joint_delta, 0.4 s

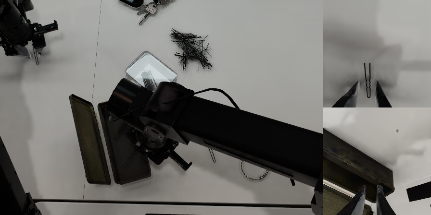R joints 63 111 90 -57 -4 104, 173 72 89, -2 21 -98, -65 -74 -15, 16. L joints 9 127 101 -62 0 -8, 422 370 13, -2 0 -100, 31 -95 0, 23. Camera 4 -1 844, 32 6 -95, 3 -100 -5

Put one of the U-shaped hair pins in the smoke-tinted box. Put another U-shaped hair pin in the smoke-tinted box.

R418318261535603811508 L498502490514500505477
